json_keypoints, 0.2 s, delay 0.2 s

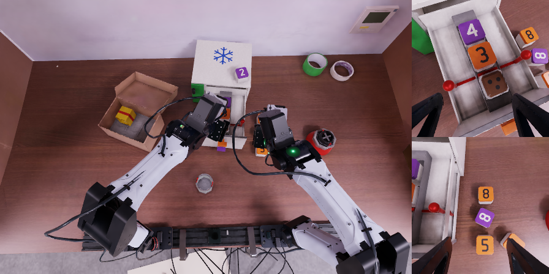R 324 -173 176, 62 -8 -78, -11 -99 2, 58. L 363 -1 169, 52 -33 -79, -48 -87 5, 72. Camera 29 34 894, 36 -1 -93, -2 -100 0
{"right": {"points": [249.0, -163.4, 269.8, 328.0, -134.3, 175.8, 319.3, -212.1, 176.9]}, "left": {"points": [300.5, 38.3, 263.8, 340.9, -41.3, 171.4, 385.2, 39.2, 167.2]}}

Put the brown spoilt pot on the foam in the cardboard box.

{"right": {"points": [279.0, -206.3, 261.4, 343.6, -168.3, 159.8, 342.3, -247.1, 160.0]}, "left": {"points": [306.0, -12.0, 261.0, 360.7, -72.5, 161.5, 380.4, 17.8, 160.4]}}
